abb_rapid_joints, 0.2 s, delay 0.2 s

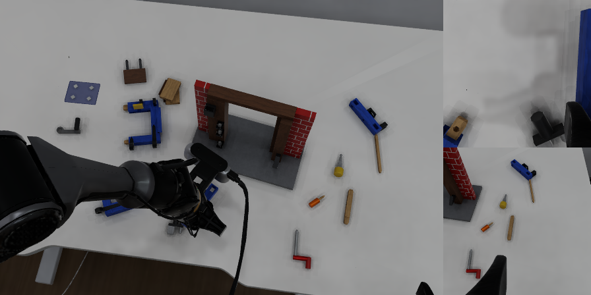R joints 7 1 -27 -1 68 8, 99 -297 301, 78 6 -62, 2 -100 -7, 100. L joints -49 117 -51 16 23 -35, 231 63 47, 13 -5 -99, -47 -88 -2, 15. Camera 5 -17 886, 39 5 -92, 13 -99 0
T_ROB_R: MoveAbsJ [6.7,0.6,-26.6,-1.3,67.5,7.7], vmax, fine, tool0;
T_ROB_R: g_MoveTo 99.8;
T_ROB_L: MoveAbsJ [-48.8,117.1,-51.2,16.1,22.5,-34.8], vmax, fine, tool0;
T_ROB_L: g_MoveTo 15.4;

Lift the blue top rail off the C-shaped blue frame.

T_ROB_L: MoveAbsJ [-58.8,122.0,-57.1,8.9,21.5,-8.0], vmax, fine, tool0;
T_ROB_L: g_MoveTo 0.0;
